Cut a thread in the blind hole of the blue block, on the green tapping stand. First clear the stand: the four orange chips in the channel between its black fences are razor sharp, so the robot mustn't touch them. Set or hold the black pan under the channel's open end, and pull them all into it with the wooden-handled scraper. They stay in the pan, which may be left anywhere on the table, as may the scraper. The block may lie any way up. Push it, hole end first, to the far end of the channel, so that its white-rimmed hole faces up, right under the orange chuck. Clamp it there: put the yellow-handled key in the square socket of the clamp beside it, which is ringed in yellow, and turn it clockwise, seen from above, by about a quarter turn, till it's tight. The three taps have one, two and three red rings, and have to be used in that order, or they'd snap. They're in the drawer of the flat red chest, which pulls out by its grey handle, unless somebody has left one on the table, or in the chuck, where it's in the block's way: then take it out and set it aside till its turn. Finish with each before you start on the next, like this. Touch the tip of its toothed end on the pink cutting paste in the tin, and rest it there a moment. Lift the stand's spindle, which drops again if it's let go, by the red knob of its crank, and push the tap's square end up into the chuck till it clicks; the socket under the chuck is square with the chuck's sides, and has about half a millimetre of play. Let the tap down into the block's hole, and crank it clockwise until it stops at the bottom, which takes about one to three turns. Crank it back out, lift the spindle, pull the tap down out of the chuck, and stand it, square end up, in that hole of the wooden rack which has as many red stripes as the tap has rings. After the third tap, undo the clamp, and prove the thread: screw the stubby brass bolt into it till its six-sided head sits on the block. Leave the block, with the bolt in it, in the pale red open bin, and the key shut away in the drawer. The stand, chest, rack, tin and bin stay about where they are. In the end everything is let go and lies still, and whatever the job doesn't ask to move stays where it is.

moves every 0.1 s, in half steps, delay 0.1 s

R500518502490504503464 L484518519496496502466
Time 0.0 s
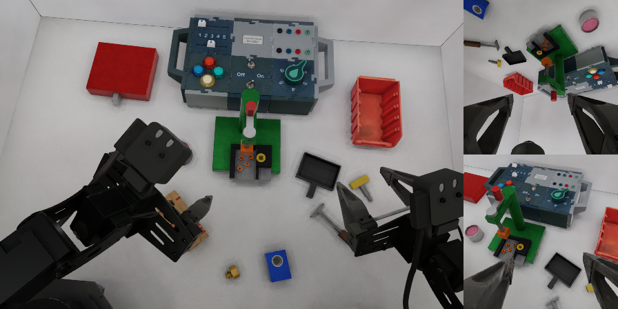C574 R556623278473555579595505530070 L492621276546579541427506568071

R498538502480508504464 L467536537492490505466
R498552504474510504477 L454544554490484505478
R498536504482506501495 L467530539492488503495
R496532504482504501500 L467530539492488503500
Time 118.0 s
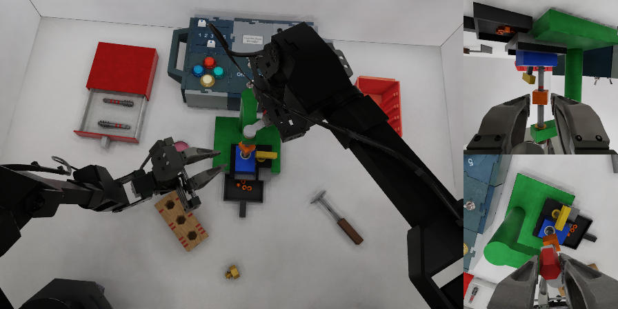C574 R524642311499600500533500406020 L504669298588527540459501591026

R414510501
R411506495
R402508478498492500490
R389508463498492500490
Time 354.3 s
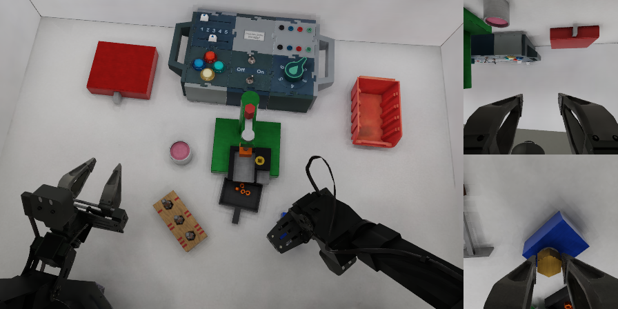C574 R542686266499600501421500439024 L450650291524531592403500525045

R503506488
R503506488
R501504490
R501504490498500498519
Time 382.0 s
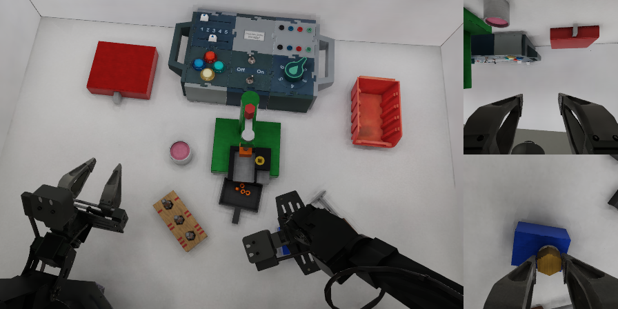C574 R540685260500600500477500597024 L450650291524531592403500525045

R498504498500622498490
R498504498500622500490
R500504498500622500490
R500504498500622500490
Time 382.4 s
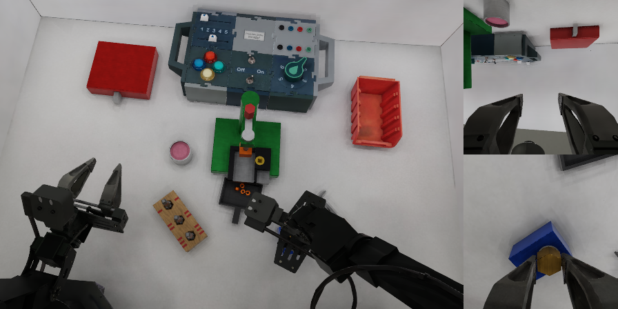C574 R540686260500600500554500584024 L450650291524531592403500525045

R498504500500622500490
R500504498500622498490
R498504498500622498490
R498504498500620498490
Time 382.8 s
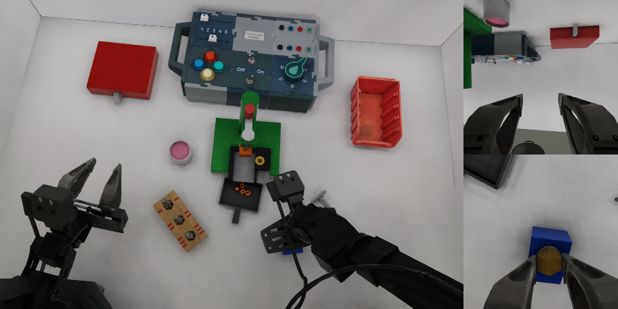C574 R540686260500600500598500520024 L450650291524531592403500525045

R498504498500620500490
R498504500500620500490
R500504500500622500490
R498504500502622498490
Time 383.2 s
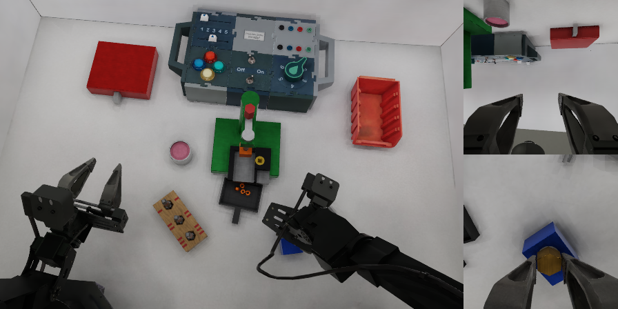C574 R540686260500600500577500437024 L450650291524531592403500525045

R498504500502622498490
R498504498502620498490
R500504498500618498490
R500504498500618498490
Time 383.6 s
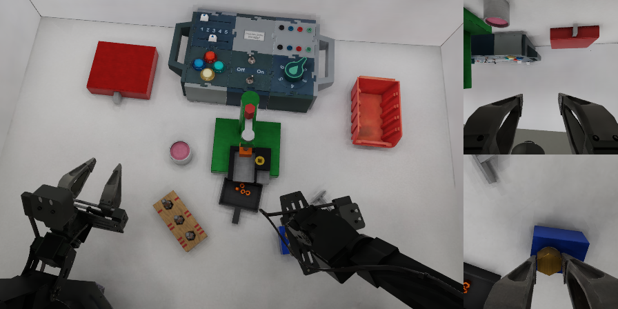C574 R541686260500600500517500401024 L450650291524531592403500525045

R500504496500620498490
R498504496500620498490
R498504496500618498490
R498504496500572500490
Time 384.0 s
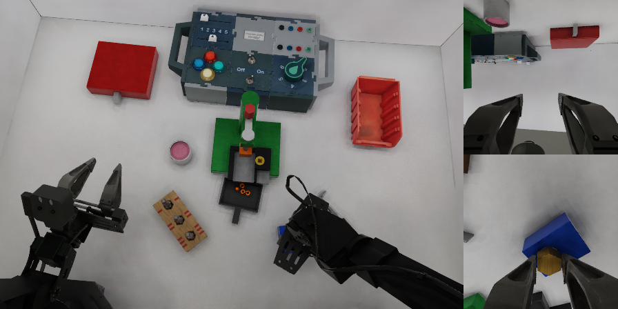C574 R541686260500600500442500419024 L450650291524531592403500525045

R500504496500528500490
R498504496
R498504496
R498504496
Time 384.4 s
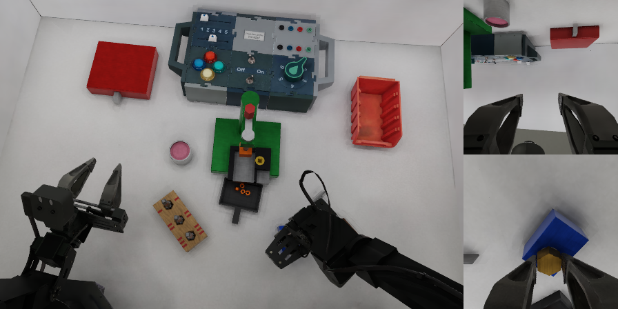C574 R541686260500600500425500434024 L450650291524531592403500525045

R498504496
R500504496
R498502496
R498498496498500500525
R500496496498500498525
R500492496500500498521
R498488498
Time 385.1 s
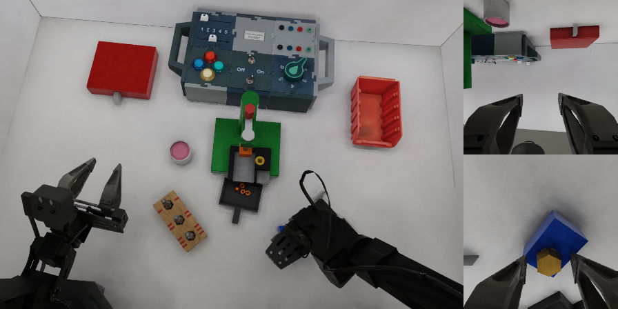C574 R541686260500600500425500434047 L450650291524531592403500525045

R496488500
R494490500
R494494498
R494494500
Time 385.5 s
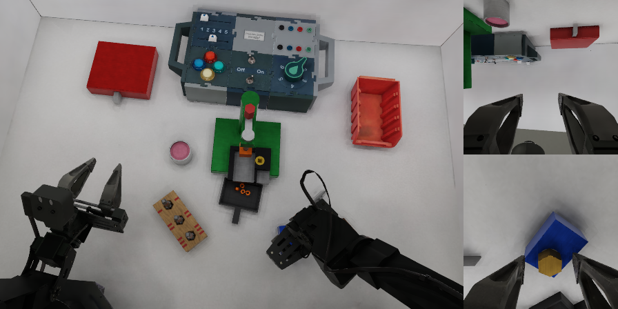C574 R541686260501600500425500434047 L450650291524531592403500525045

R494494500500450502500
R498498500498404502500
R498498502500378502500
R498500500500374502500
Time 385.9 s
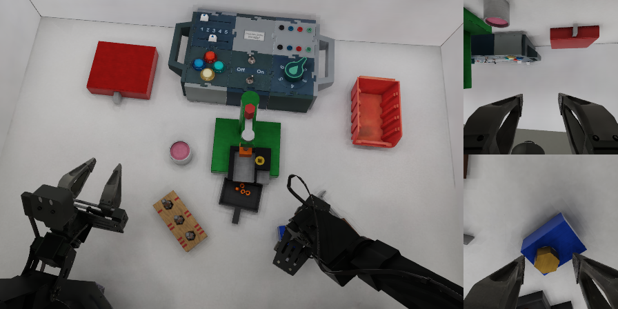C574 R541685260500600500456500410047 L450650291524531592403500525045

R498498502500374502500
R500500500500374502500
R500500502500374502500
R502500502500374502500
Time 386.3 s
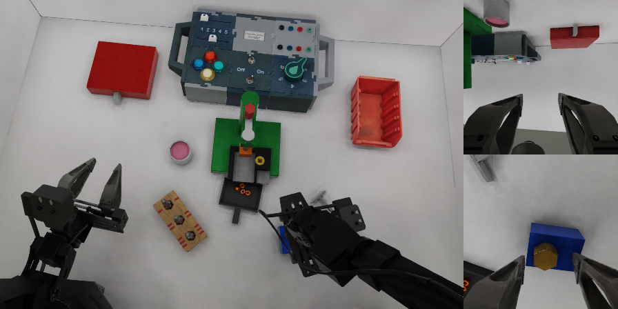C574 R540685260500600500545500411047 L450650291524531592403500525045

R502500504500374502500
R502498504500374502500
R502500504500422502500
R500500506500470502500
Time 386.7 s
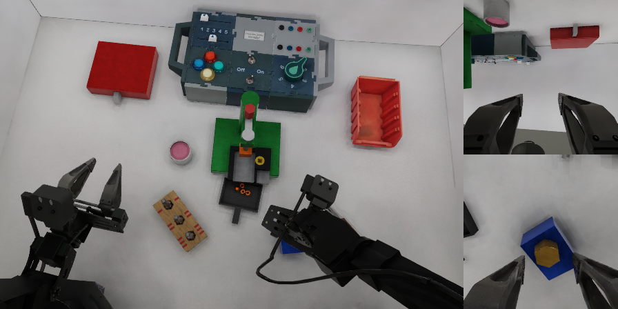C574 R540685259500600500591499460047 L450650291524531592403500525045

R501498508
R500500506
R501498508
R500500506
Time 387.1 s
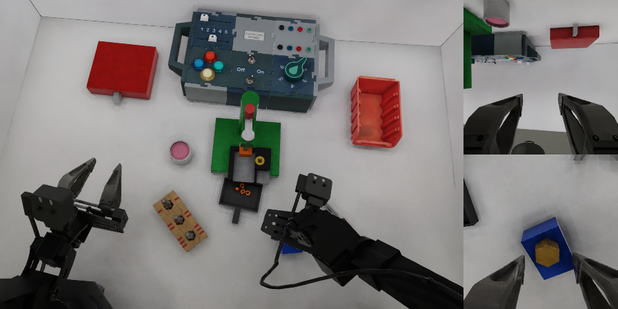C574 R540685259500600499594500467047 L450650291524531592403500525045

R500500506
R500500504
hold
R498498504
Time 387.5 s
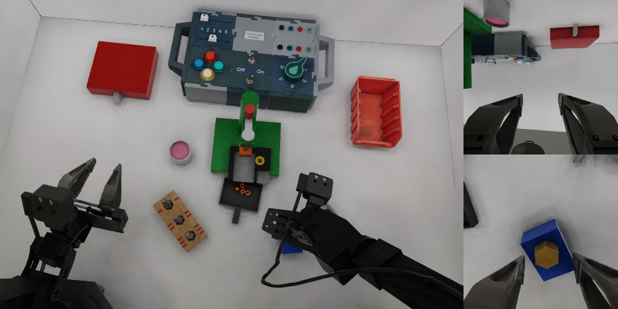C574 R540685260500600500594500466047 L450650291524531592403500525045

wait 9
R500506500500500500460
R498512502500500500460
R498516502500500498466
R500514500498500498477
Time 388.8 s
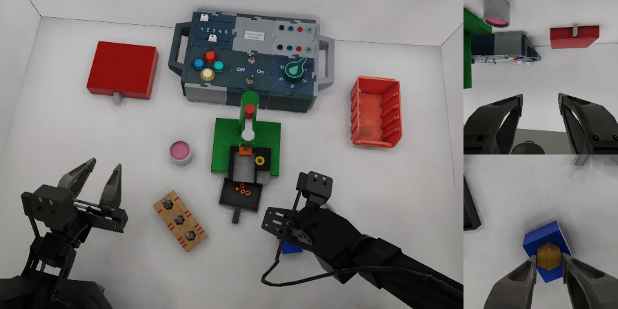C574 R540685260499600500594501466024 L450650291524531592403500525045

R500514498498500498477
R502512496498500498477
R502512496
R502514496
R502518496
R502518496498546498490
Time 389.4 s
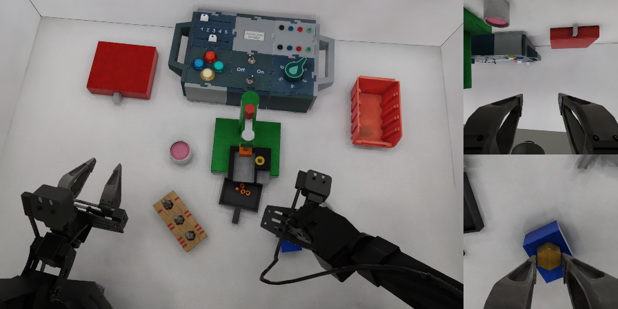C574 R540685261499600501594501466024 L450650291524531592403500525045

R502518494498592498490
R503518492498618498490
R505518492498624496490
R507518489496624496490
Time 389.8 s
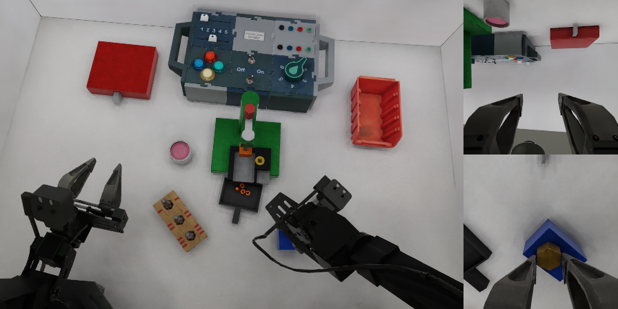C574 R539685262498600502561503421024 L450650291524531592403500525045

R509518487496622496490
R507518485496622496490
R509518483494624497490
R509518483494578497490
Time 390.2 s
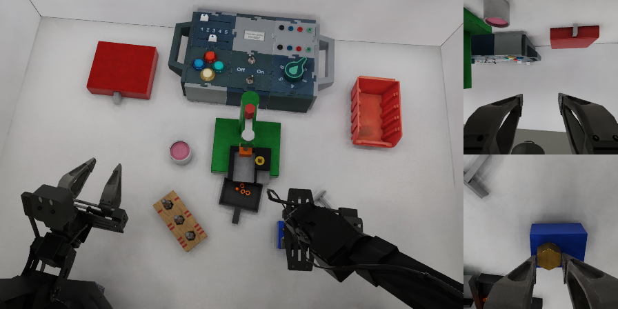C574 R539686263498600503475502403024 L450650291524531592403500525045

R510518481494530495490
R510518481494506495490
R510518481494502495490
R512518477492500495490
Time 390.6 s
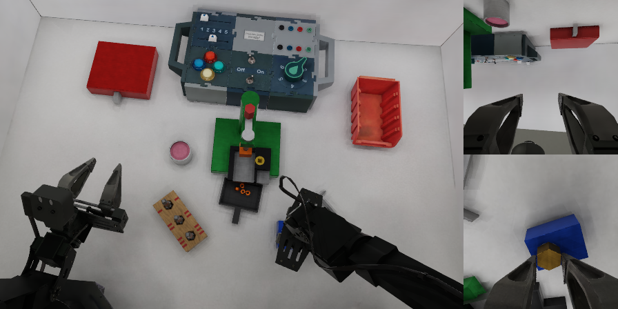C574 R539686263498600503462502408024 L450650291524531592403500525045

R510518481494500497490
R510518481494500495490
R510518479494500495490
R509508487492500495521
R507496493492500495521
R505496494494500497518
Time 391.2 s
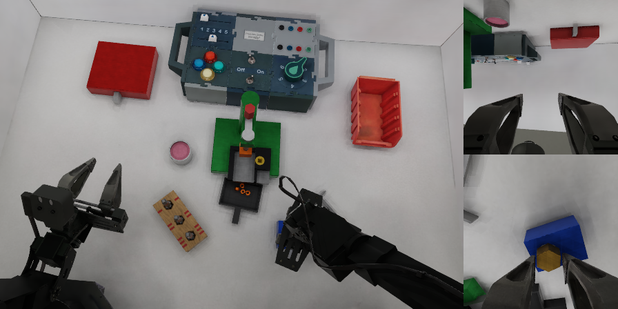C574 R539686262499600502462501408033 L450650291524531592403500525045

R502496498
hold
hold
R502500498498460498500
R502498498500420500500
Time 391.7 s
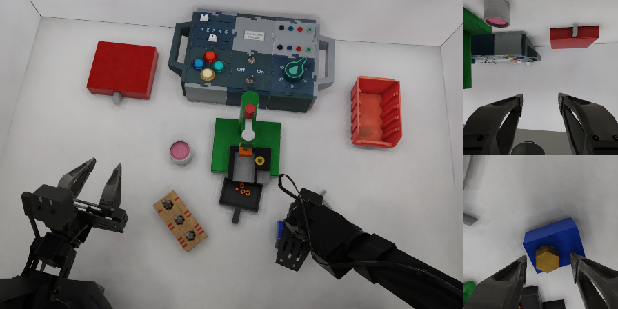C574 R540685262500600500465500406043 L450650291524531592403500525045

R502500500500398500500
R502500500500394500500
R502500500498394500500
R502502498498392500500
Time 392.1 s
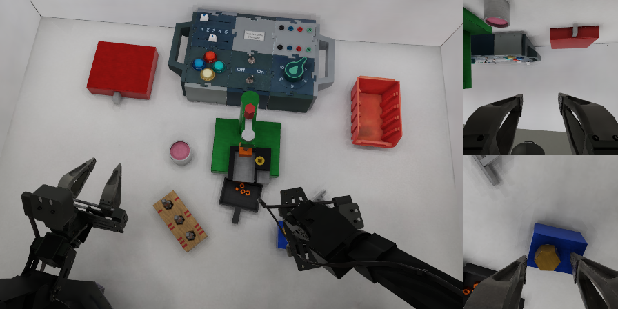C574 R540685262500600500527500404043 L450650291524531592403500525045

R500506500500434502500
R500514498500474500500
R502514498
R502512496
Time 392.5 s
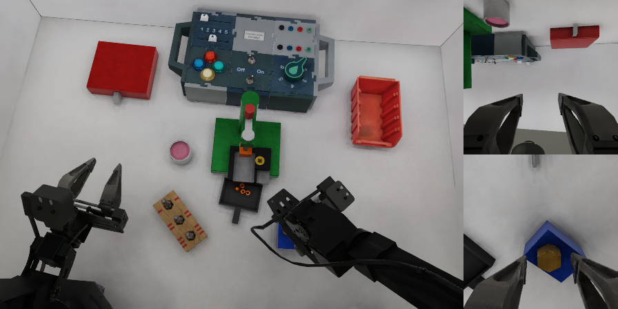C574 R539686263500600501561501420043 L450650291524531592403500525045

R504508496
R502506496
R503506494
R502506496
R502506496
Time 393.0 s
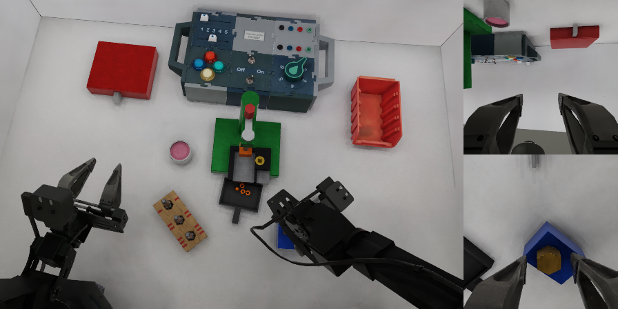C574 R539686263500600500561500421043 L450650291524531592403500525045

hold
hold
R502500496
hold
R502500498498500500460
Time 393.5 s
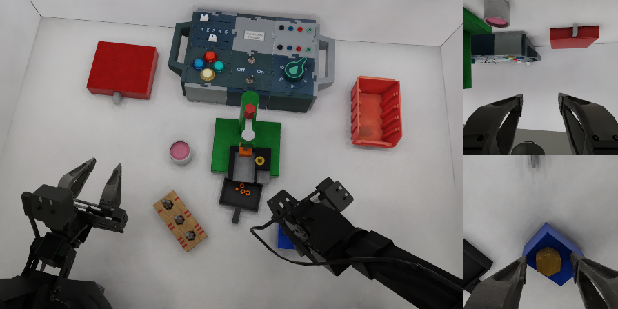C574 R539687263500600500561500421043 L450650291524531592403500525045

R502500498500500500460
R502500498500500500470
R502500498500500500477
R502500498500500500477
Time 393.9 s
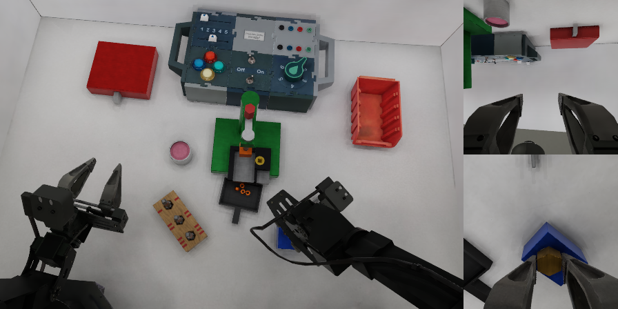C574 R539687263500600500561500421024 L450650291524531592403500525045

R502500498500500500477
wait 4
R500502500
R500504500
R498504500500548500490
R500504498500596498490
R500504500500622498490
R500504498500626498490
R500504496498626498490
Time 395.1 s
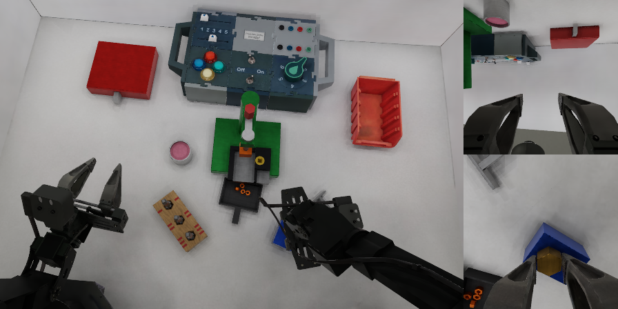C574 R540687263500600501496501400024 L450650291524531592403500525045

R500504496498626498490
R500504494498578498490
R500504494498530498490
R498502494
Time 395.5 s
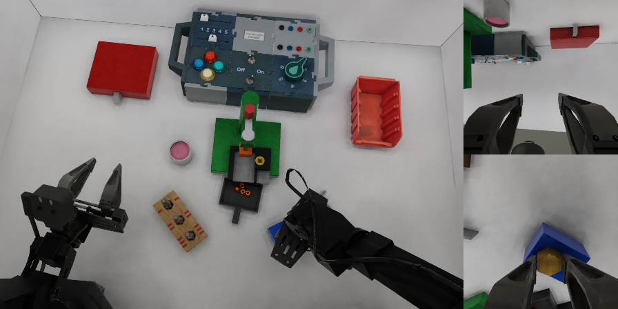C574 R540687263500600501446501416024 L450650291524531592403500525045

R499504492
R498504494
R498504494
R498504494
R498502496
R500504494
R500504494
R500470500
R505436508
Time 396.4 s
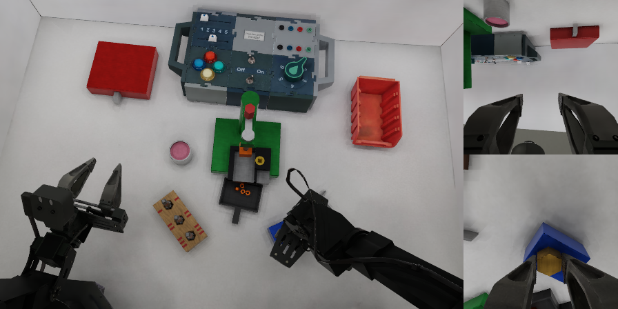C574 R540687263500600500445500417024 L450650291524531592403500525045

R513428535500488502490
R520436567504480504490
R522456566504484504490
R524462572504484504490
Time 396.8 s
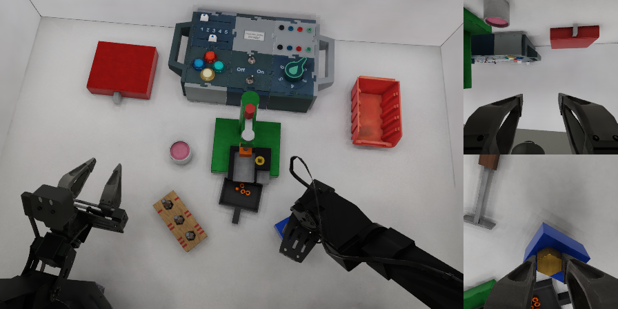C574 R543678266502600498452499412024 L450650291524531592403500525045

R524462578504480504490
R531460588504480504490
R524470568504486504490
R524472568504486504490
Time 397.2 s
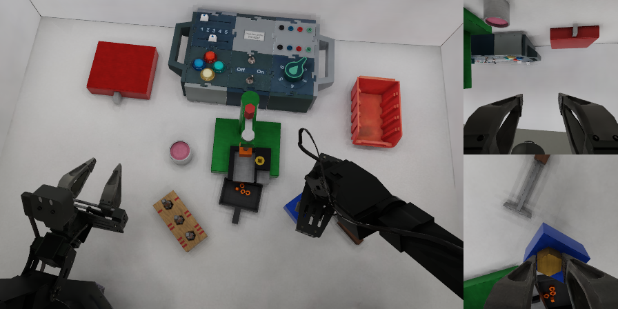C574 R548673277501600498464499407024 L450650291524531592403500525045

R526468574504482502490
R531464586504478502490
R528470568504486502490
R528468570504486502490
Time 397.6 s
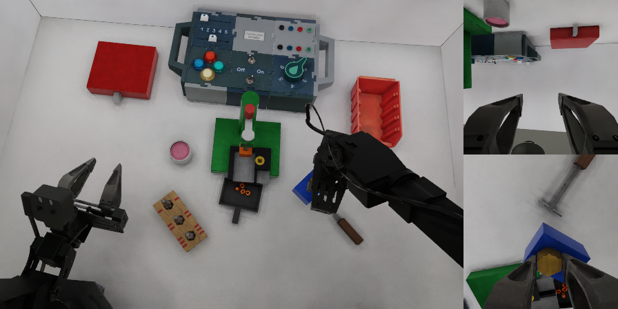C574 R553670287501600498475498403024 L450650291524531592403500525045

R530466574504482502490
R535462587506478502490
R528468568506486502490
R530470568504484502490
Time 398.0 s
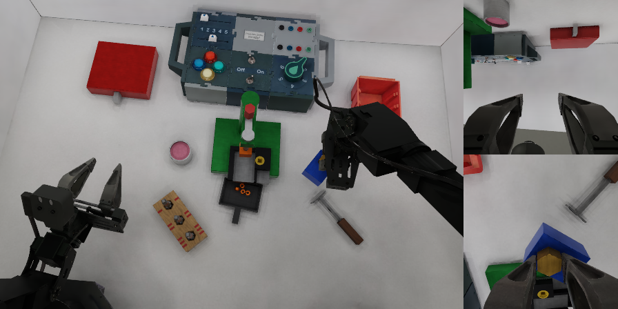C574 R557667297501600498487498401024 L450650291524531592403500525045

R536468575504480502490
R545464587506476502490
R540470567506486502490
R543474565506484502490
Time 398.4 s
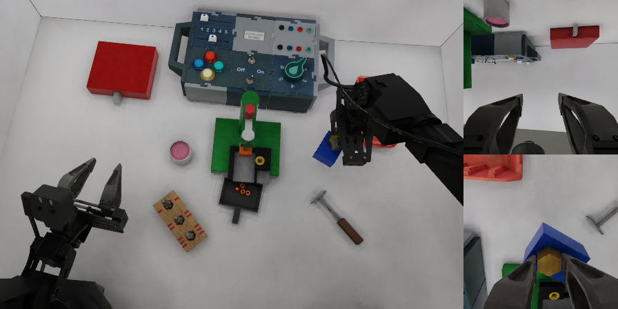C574 R563664307500600497500497400024 L450650291524531592403500525045

R550476568506480502490
R561476577508476501490
R551476562508486501490
R555482558508486501490
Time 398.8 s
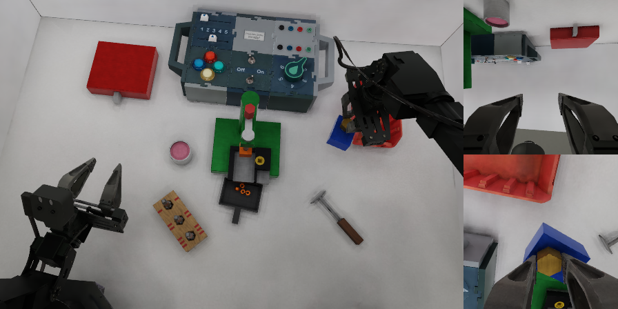C574 R570664316500600497513497401024 L450650291524531592403500525045

R559484559508480501490
R570488565508476501490
R559484553508486501490
R560486551508486499490
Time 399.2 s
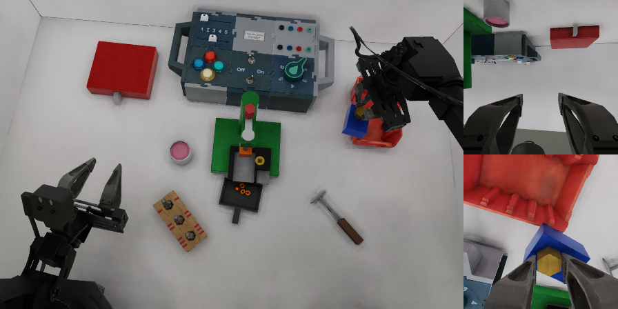C574 R579665323500600496526497403024 L450650291524531592403500525045

R565490555508480499490
R575490560508478499490
R562484549508486499490
R556500544510490499490
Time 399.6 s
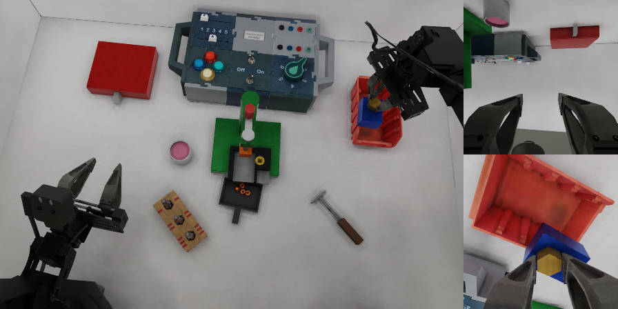C574 R590668330499600495538496408024 L450650291524531592403500525045

R552518544510488499490
R535534537510490499490
R524532528510496499490
R516526523510500499490
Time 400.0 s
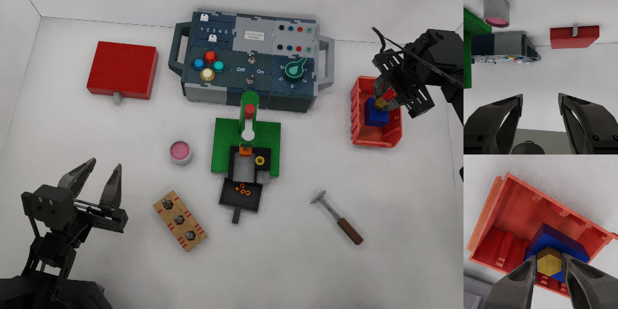C574 R595678333499600495543496410024 L450650291524531592403500525045

R514516519510500499490
R511510517508500499490
R511506515508500499490
R511496513506500500490
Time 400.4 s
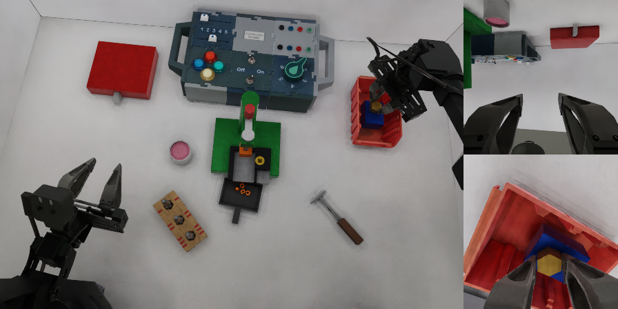C574 R595684334499600497543497410024 L450650291524531592403500525045

R511492513506500500490
R511494511506502500490
R511494513508502497490
R511494515508502497490
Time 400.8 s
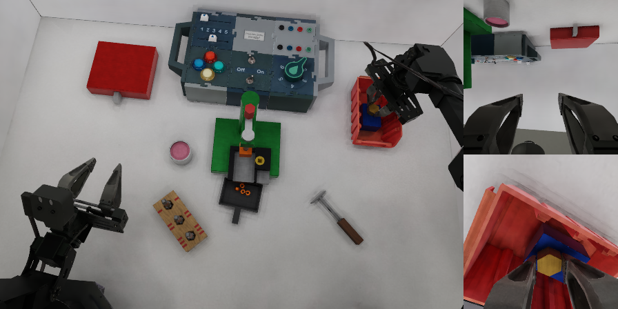C574 R595686334499600496543497410024 L450650291524531592403500525045

R511496513506500500490
R511496511
R511494511506500498490
R509494511
R511496509
